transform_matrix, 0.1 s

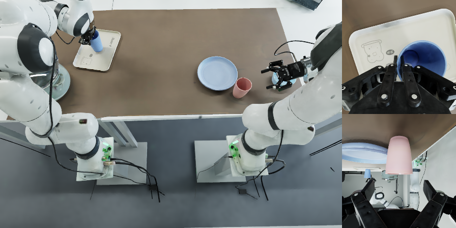R 271 -463 125, -7 90 -43, -100 -8 -1, 88. L 562 446 95, 18 27 -95, 90 -44 5, 8. Camera -251 -1 930, 40 0 -92, -2 -100 0
right matrix: 0.039 -0.997 -0.070 0.271 -0.424 -0.080 0.902 -0.463 -0.905 -0.006 -0.426 0.125; gripper: 0.088
left matrix: 0.399 0.899 0.182 0.562 0.858 -0.436 0.272 0.446 0.323 0.048 -0.945 0.095; gripper: 0.008

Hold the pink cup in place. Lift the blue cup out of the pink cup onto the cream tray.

right matrix: 0.039 -0.997 -0.069 0.271 -0.424 -0.079 0.902 -0.463 -0.905 -0.006 -0.426 0.125
left matrix: 0.386 0.902 0.195 0.559 0.858 -0.428 0.284 0.449 0.339 0.057 -0.939 0.084; gripper: 0.000
